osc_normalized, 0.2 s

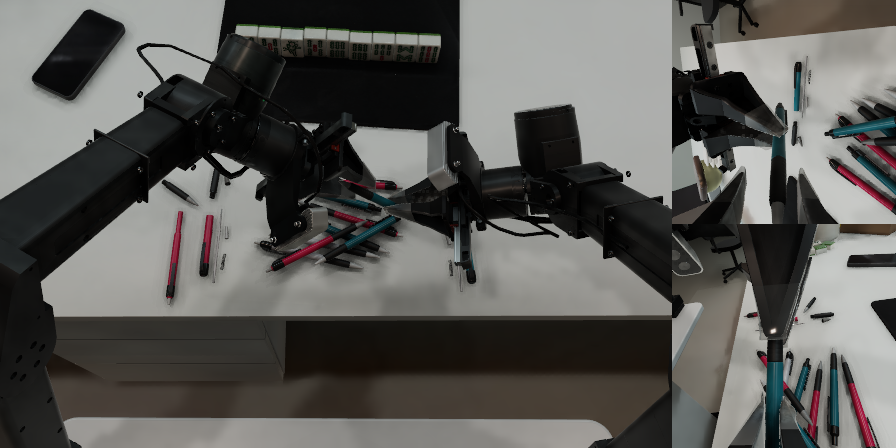R 317 -74 122, 3 94 -33, 99 -8 -15, 11. L 329 -24 154, -11 -80 -59, -7 59 -80, 32. Camera 0 1 850, 37 0 -93, 0 -100 0

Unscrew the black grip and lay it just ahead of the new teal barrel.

[-0.001, 0.003, -0.006, -0.002, 0.013, -0.001, 1.00, 0.003, -0.002, 0.002, -0.003, -0.005, 0.001, 0.24]
